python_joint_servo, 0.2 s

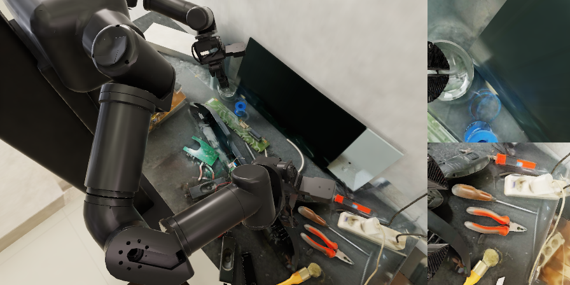R joints 60 -37 -47 -124 -109 23 -62, 185 -599 182, 22 -45 -87, -90 -43 0, 69. L joints -54 16 -80 -76 88 54 36, 422 -36 52, 23 -21 -95, -64 -77 1, 5. Camera -115 -567 957, 30 35 -89, 75 -66 0
right.servo_j([1.039, -0.645, -0.815, -2.156, -1.907, 0.406, -1.088])
right.gripper.move(0.069)
left.servo_j([-0.946, 0.271, -1.398, -1.321, 1.527, 0.946, 0.633])
left.gripper.move(0.005)

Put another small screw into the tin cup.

left.servo_j([-0.946, 0.243, -1.422, -1.261, 1.490, 0.924, 0.588])
left.gripper.move(0.001)
